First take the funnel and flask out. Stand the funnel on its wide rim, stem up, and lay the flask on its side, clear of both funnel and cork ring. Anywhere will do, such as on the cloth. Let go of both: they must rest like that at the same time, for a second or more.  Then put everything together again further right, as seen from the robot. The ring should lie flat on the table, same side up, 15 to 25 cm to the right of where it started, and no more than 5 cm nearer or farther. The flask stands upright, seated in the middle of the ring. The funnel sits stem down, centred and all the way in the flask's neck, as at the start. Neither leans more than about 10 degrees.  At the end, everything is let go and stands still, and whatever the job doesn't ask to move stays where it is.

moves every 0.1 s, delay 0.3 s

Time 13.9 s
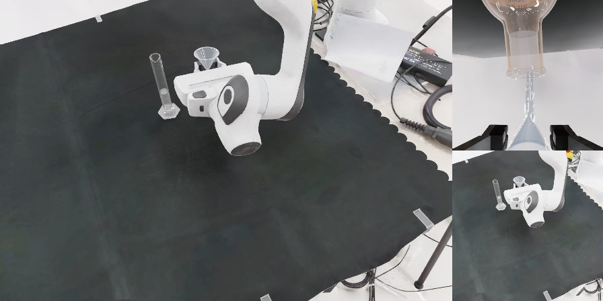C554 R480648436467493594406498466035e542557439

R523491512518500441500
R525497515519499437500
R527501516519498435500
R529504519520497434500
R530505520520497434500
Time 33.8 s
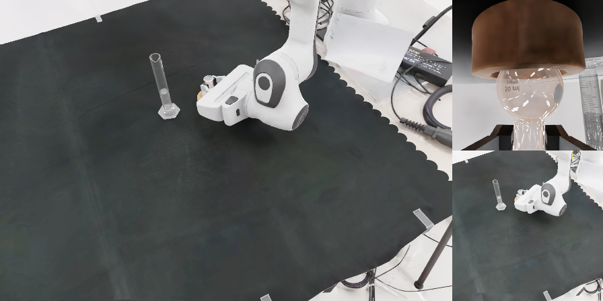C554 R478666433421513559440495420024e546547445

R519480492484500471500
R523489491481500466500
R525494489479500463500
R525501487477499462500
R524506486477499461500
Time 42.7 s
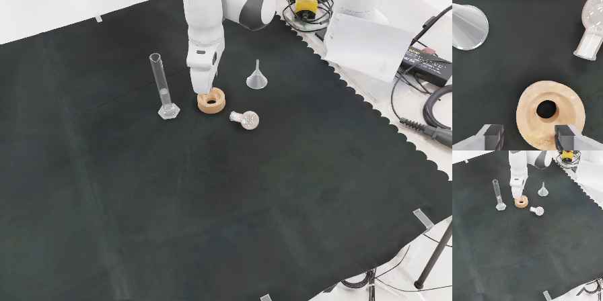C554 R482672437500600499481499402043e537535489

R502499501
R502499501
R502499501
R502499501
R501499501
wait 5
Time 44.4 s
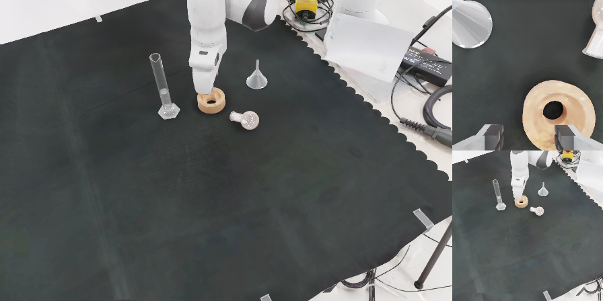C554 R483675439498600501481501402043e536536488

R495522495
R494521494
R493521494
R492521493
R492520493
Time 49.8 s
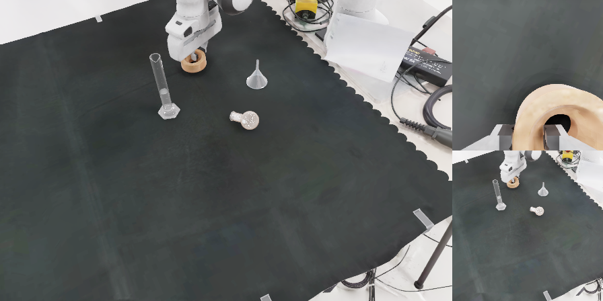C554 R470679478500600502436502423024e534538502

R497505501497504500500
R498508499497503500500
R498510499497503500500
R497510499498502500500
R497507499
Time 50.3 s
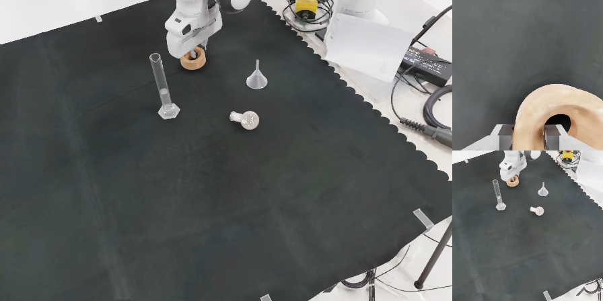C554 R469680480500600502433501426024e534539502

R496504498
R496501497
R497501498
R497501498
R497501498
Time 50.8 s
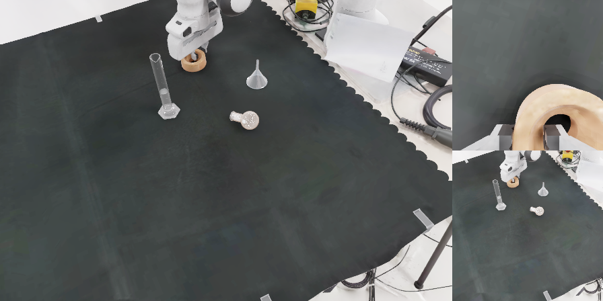C554 R469682481500600501433501426024e532540503

R497501498
R497501498
R497501498
R498501498
R499501499
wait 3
R500501499499501500517
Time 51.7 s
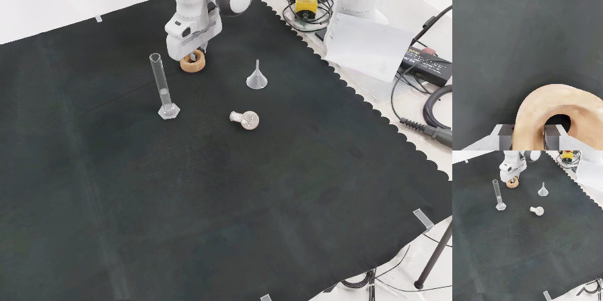C554 R469682480500600501432500426024e532540503

R500501499499501500517
R500501500500500500512
hold
hold
R500498500
R500498500
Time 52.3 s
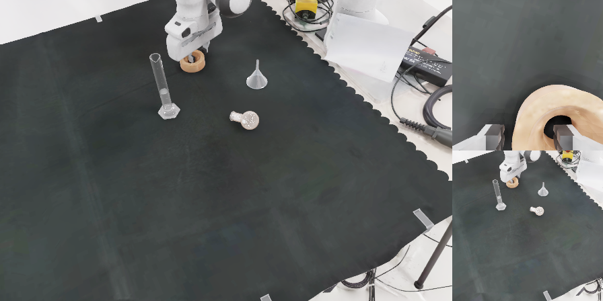C554 R469683480500600500431500427037e532541502

R500498500
R500482499
R500466499
R505454489499498499500
R512446481499496497500
R523447467498494495500
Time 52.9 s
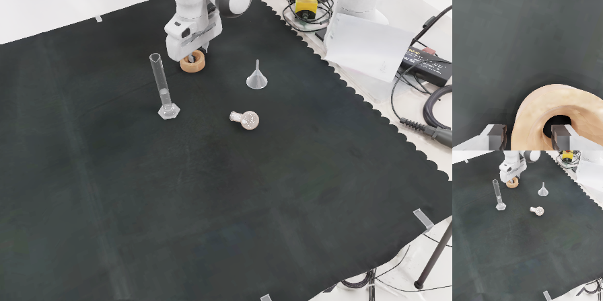C554 R468682479499600500431499428037e533539502

R534453455498492494500
R542462444497491493510
R546469438497490492510
R547476436497490491506
R545482437497490491500
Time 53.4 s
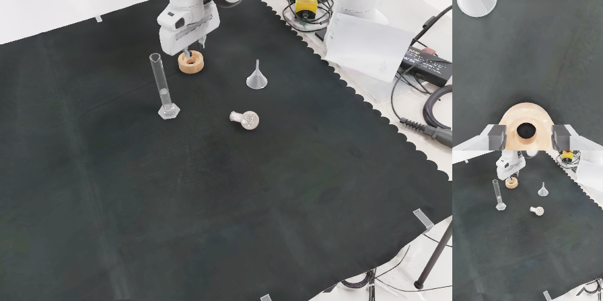C554 R470667463504600494433498426042e540533499

R543488436497489491500
R542493435496489492500
R538500439497490492500
R534507442496492492500
R528520455497495493500
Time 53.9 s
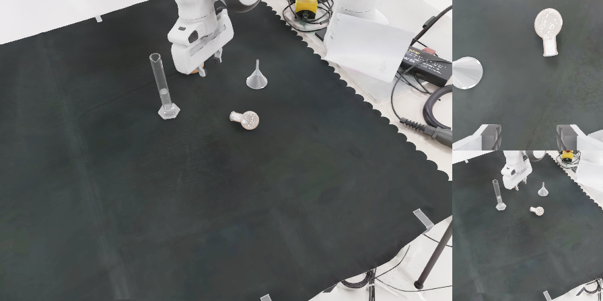C554 R485661435515598488441499419047e543531492

R522531466497497494500
R513527482498498495500
R505520494
R499511501
R496503503
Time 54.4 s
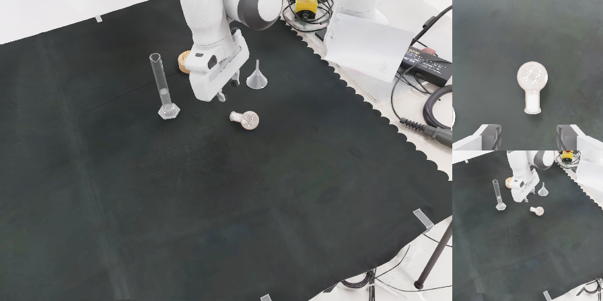C554 R496666417523596485447499415047e539533487

R496500504502498502500
R498499504502498502500
R499499504502498502500
R499500504502497502500
R499500504502497502500
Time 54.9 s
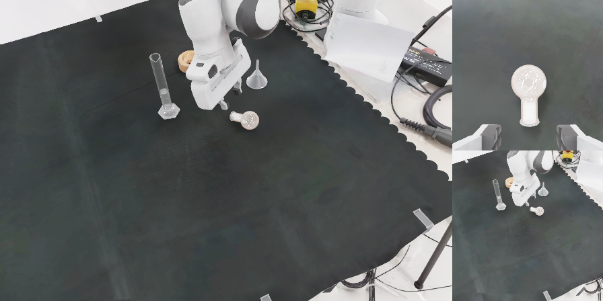C554 R496669416525595483446499416047e535537487

R499500504502497502500
R499500504502498502500
R499500504502498502500
R500500504
R500499503
R500499503
R502510501
R505521499
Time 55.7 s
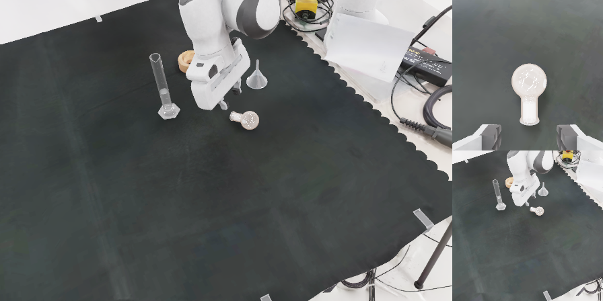C554 R496669416525596484447499415047e535537487

R507529497
R509532495
R508529495
R504519496
R501514497
R499510498
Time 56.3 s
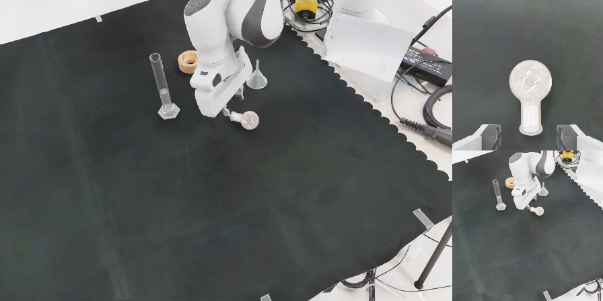C554 R499677415524596485447500415047e532540484

R499510498
R500510498
R501510498
R501510498
R501510498
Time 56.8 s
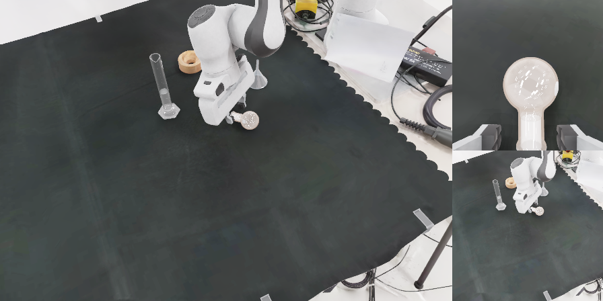C554 R499682414524596485447500415047e528544483

R500507498
R499504499
R498502499
R498500500
R498500500
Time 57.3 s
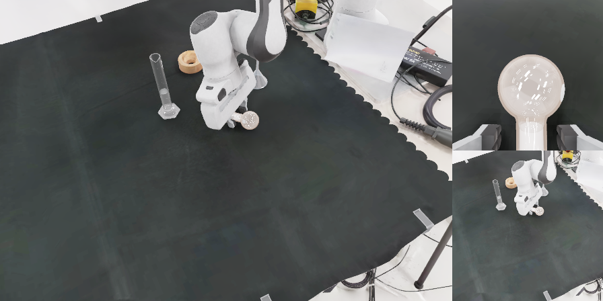C554 R500685413524596485447500415047e527546481

hold
R498500500501499501495
R498500500501499501495
R499500501501499501494
R499500501501499501494
R499500501501499501494
R499500501500499501494
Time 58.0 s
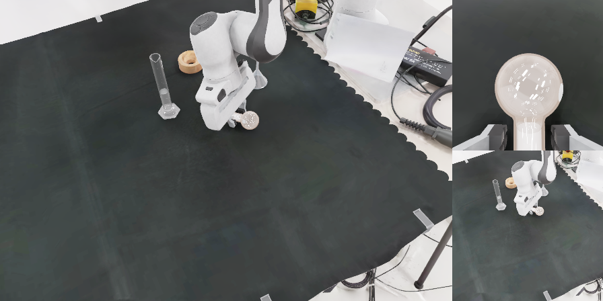C554 R500685413524596485447500415040e526546481

R499500501500499501494
R499500501500499500494
R499500501500499500494
R499500501500499500495
R499500501500499500495
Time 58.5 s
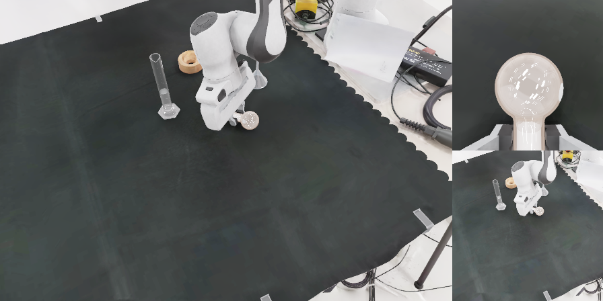C554 R500685413524596485448500415024e526546481

R499500501500499500507
hold
hold
hold
R499484502501501500500
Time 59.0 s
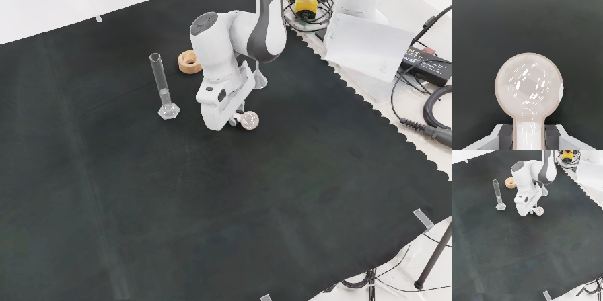C554 R500685413524596486449500414024e526546481

R499468504502501502500
R494456513507502508500
R489447523513503515500
R484445539522504524500
R483445551528504530500
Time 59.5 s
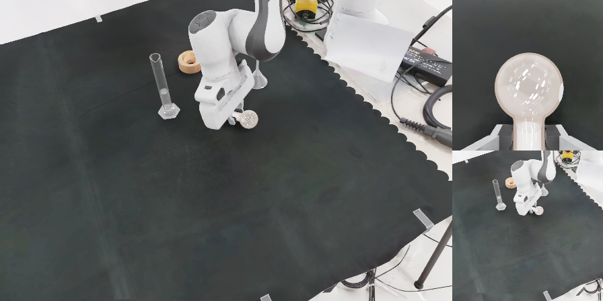C554 R498682413523596485447499415024e529543481

R483446556531505535500
R483444556531506537500
R482447556529507537500
R481452556528507536500
R479460557528507535500
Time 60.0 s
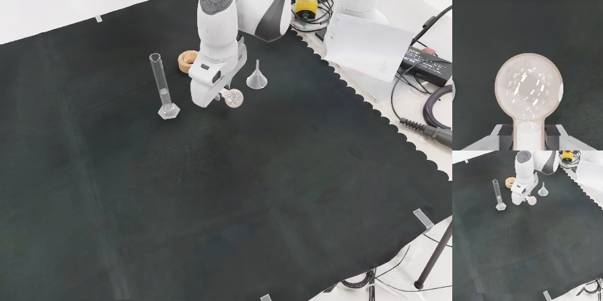C554 R487668430488598518442508419024e543532477

R478467558528507535500
R477475559528507535500
R476480559527506534500
R476488557527506533500
R476494556527506532500
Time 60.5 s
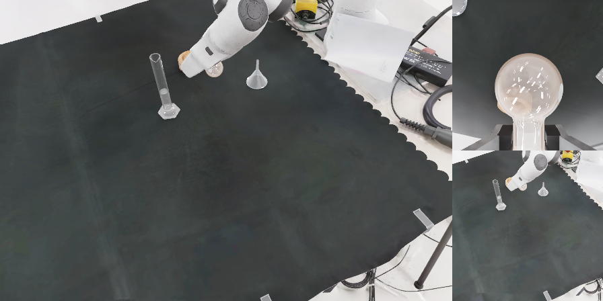C554 R474655453450567555431508428024e552528473

R479503547524505528500
R480510538521505524500
R486522523514503516500
R490531511509502510500
R495524502505501505500
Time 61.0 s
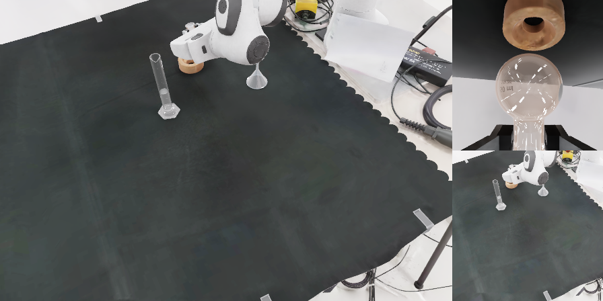C554 R465653475436521574424501435024e544535467

R498512498503501503500
R499500497
R500492497
R502489498
R503490499
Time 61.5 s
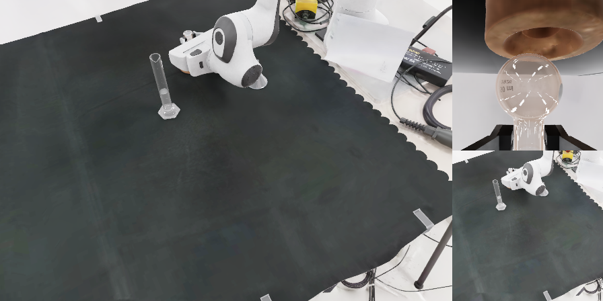C554 R462663478436510576424500436024e535545461

R504491499
R505492499
R505492500
R505492500
R505493500
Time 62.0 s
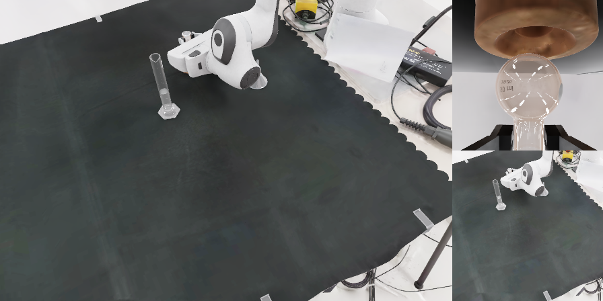C554 R461662478436509576424499435024e535546460

R505494501
R506495501
R506496502
R507497503
R507498503
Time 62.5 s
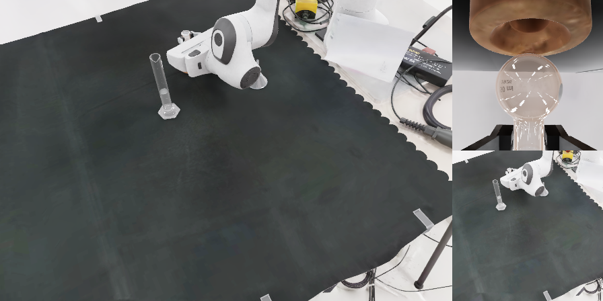C554 R461661477435508576424499435024e535545460

R507498503
R507498502
R507498502
R507498502
R507498502
R507498502
R507498502
R505498502
R503498501
R501499501
hold
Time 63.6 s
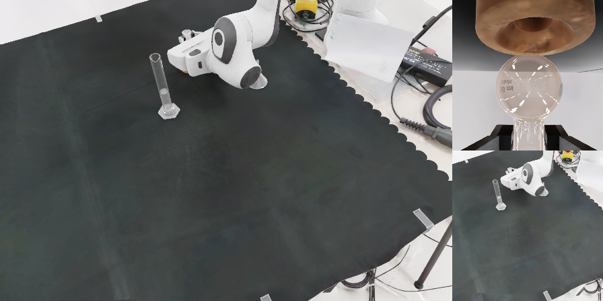C554 R462661478436509576423499436024e536545460

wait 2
R499506499
R498510498
R498514497
R497514497
R497517496
R496519495
R495521495
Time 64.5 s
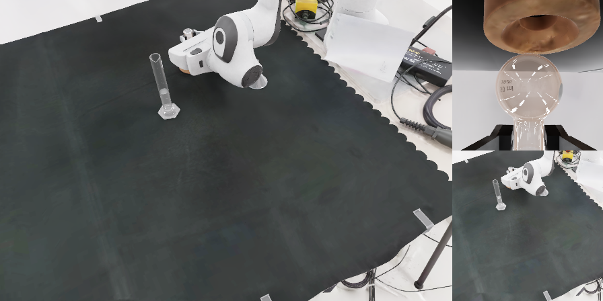C554 R463660478436509577423499436024e536545460

R494522494
R492522494
R492519494
R492517495
R493515495
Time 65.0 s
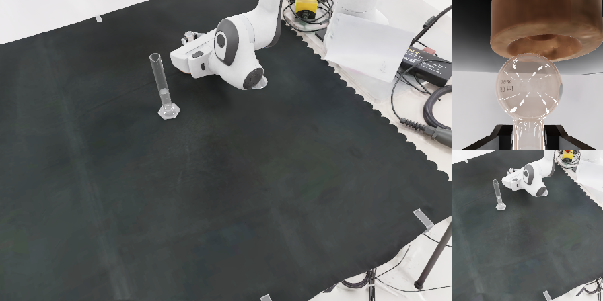C554 R463663478436509576423501436024e535546459

R494513496
R494512496
R494512496
R494512496
R494512496
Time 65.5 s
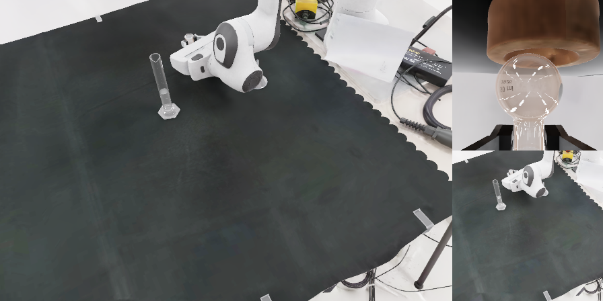C554 R463664477436509576423501436024e534548458

R494512496
R496510497
R498507498
R499503499
hold
hold
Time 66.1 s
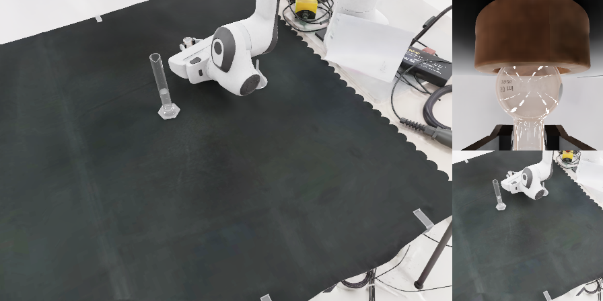C554 R461667476436509577423500436024e533550457

hold
hold
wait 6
R501499500500500500531
R501499500500500500531
R501499500500500500521
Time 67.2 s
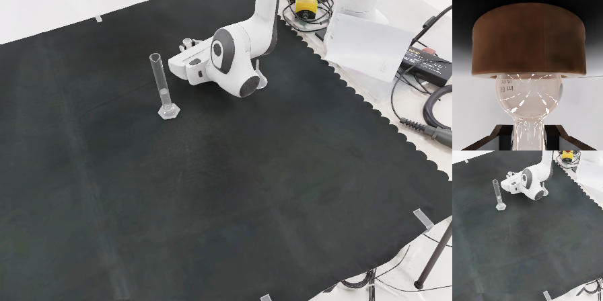C554 R461668476436509577423500436024e532550457

R501498501
R500498501
R500498502
R500498502
R500498502
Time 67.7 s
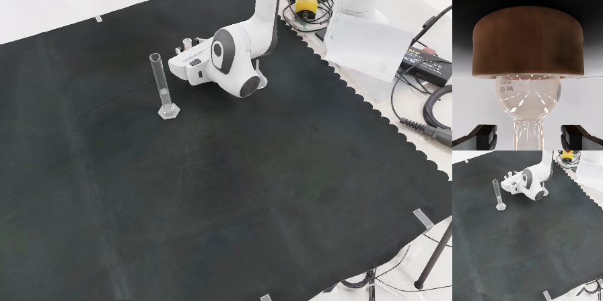C554 R461668476436509576423500436053e533550457

R510490490500500500505
R520483478501500500505
R529472468506500492500
R536462463512498484500
R540454465521497471500
R543449470527496463500
R546452475532496454500
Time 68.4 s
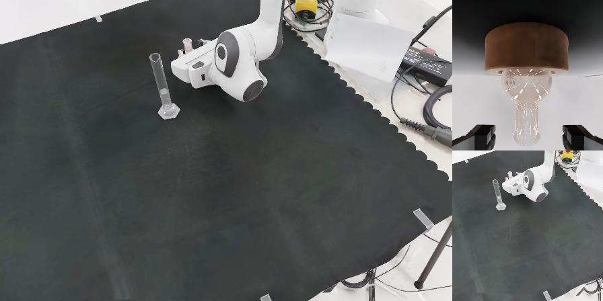C554 R467664468438509578422505437056e536547456

R547457478535495450500
R550468479536495446500
R551476479537494445500
R552484478537494444500
R552488478537493444500
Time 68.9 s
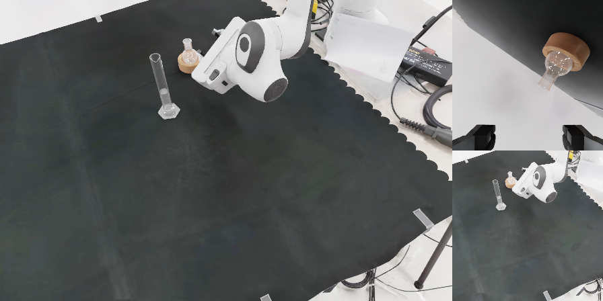C554 R482650455442512580445566450056e548538455

R552494477537493444500
R551499476536493444500
R551505475535493444500
R550511473534493443500
R547519473534493443500
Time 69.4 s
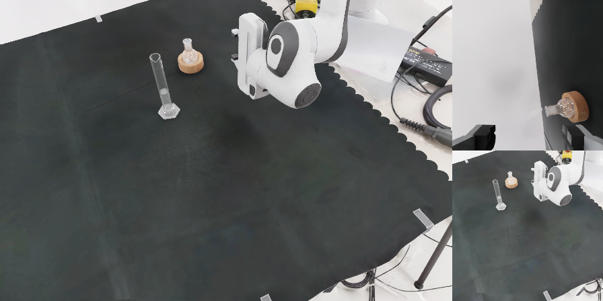C554 R502646445446515583511599489056e555535453

R544527472534493443500
R535538476533494444500
R528546479532495445500
R514554490529496450500
R504558499526496455500
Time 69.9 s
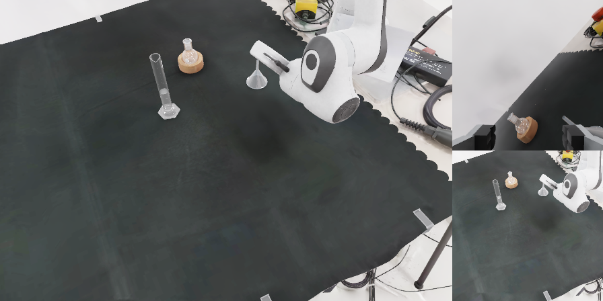C554 R522651435450518584572563530056e556539447

R493552513520498466500
R484545523514499476500
R481529520508499486500
R481517512504498492500
R485509503501497495500
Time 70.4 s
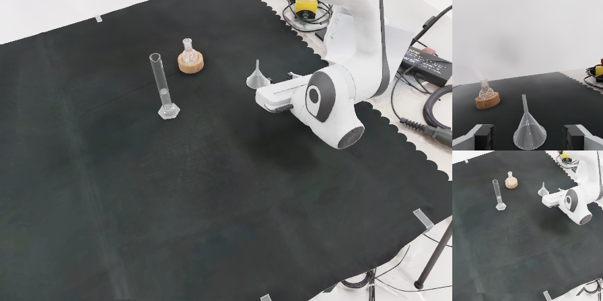C554 R527668436456517588590507544056e548550439

R488504497500496497500
R489504496500495498500
R490504496500495498500
R490504497500495498500
R490504497500495498500
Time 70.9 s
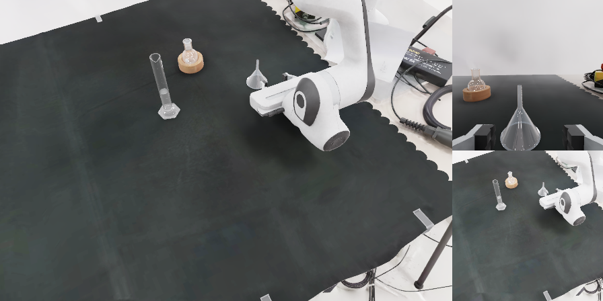C554 R525671439459516590591501542056e544555439

R490504497500495498500
R490504497500495498500
R490504497499495498500
R492504498499497499500
R495503500
R496502501
R496502501
R496502501
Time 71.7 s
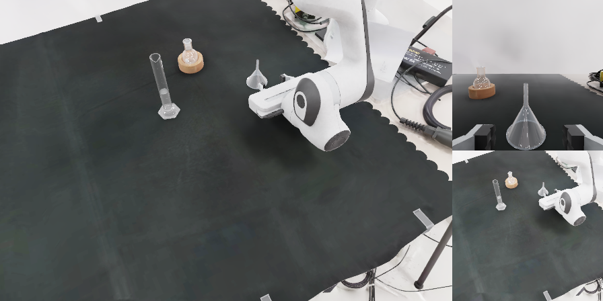C554 R523672438456517588590500545056e544555439

R496502501
R496502501
R497502501
hold
hold
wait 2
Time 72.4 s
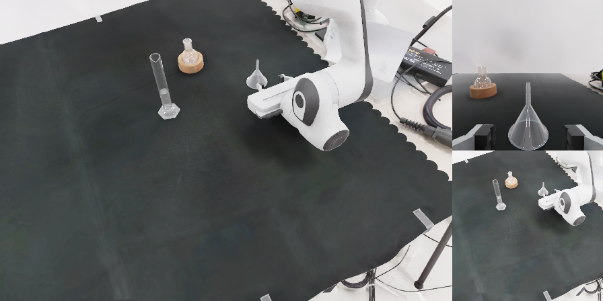C554 R522672438456517588589500545056e544555439

R494505512
R488509523
R485512532
R486512536
R490511533
R496506523
R498504518
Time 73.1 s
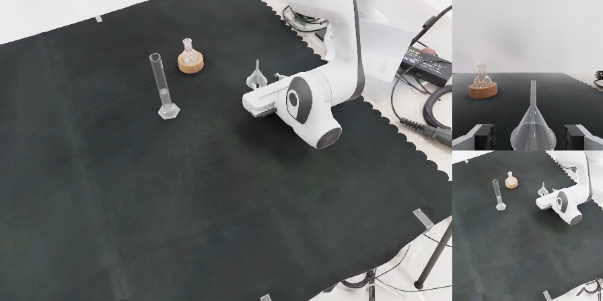C554 R517675444455517588589500546056e542555440

R499503515
R499503514
R499503515
R499503515
R499503514
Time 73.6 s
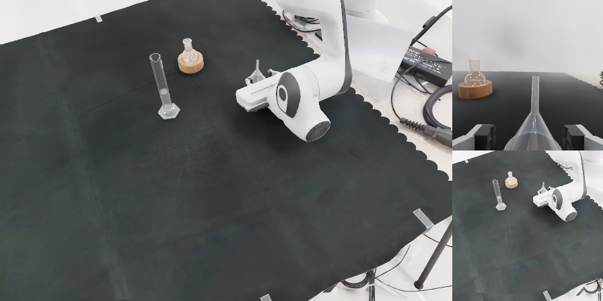C554 R515677450456517588589498545056e539556442

R499503514
R500503513
R502502511
R503502508
R504501506
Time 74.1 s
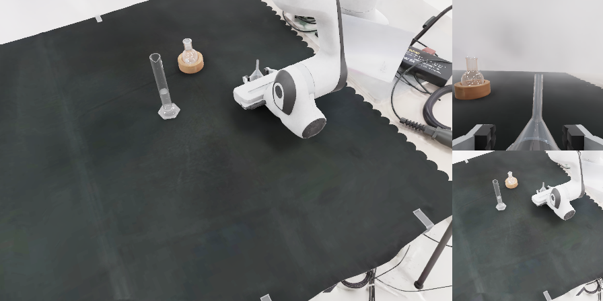C554 R513678454455517588589498546056e539556443

R504501505
R504501505
R504501505
R504500505
R503500505
R502500504
R501500502
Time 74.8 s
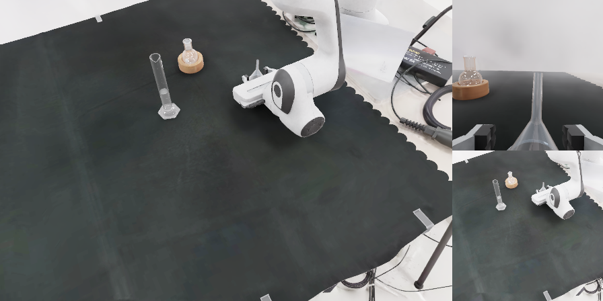C554 R513679455455517588589499545056e538556443

R501500502
R501499501
R501499501
R501499501
R501499501
R501499501
R501499501
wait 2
